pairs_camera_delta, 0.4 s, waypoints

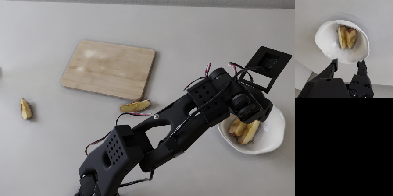R 185 17 412, 57 19 80, -69 -42 59, 39. Camera 488, -13 -45 -88

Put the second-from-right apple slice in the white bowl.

position x=-94 y=-85 z=+68 rotation rx=-0.4 ry=-11.4 rz=-11.2 grip=+1
